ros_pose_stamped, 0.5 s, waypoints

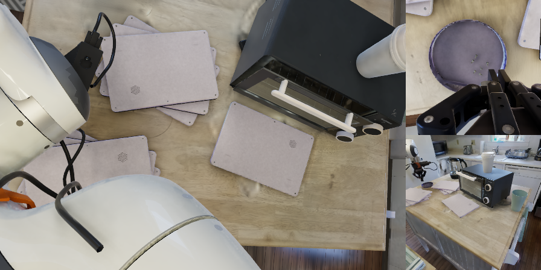R 590 352 72, 0 0 -100, -95 31 0, 8. Camera 454 202 735, 7 -26 -96, -3 -97 26
pose: {position: {x: 0.5904, y: 0.3522, z: 0.0717}, orientation: {x: -0.587, y: 0.810, z: 0.001, w: 0.002}}
gripper: {position: 0.0076}

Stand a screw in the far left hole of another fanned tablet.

pose: {position: {x: 0.5908, y: 0.3452, z: 0.0146}, orientation: {x: -0.584, y: 0.812, z: -0.002, w: 0.001}}
gripper: {position: 0.0083}
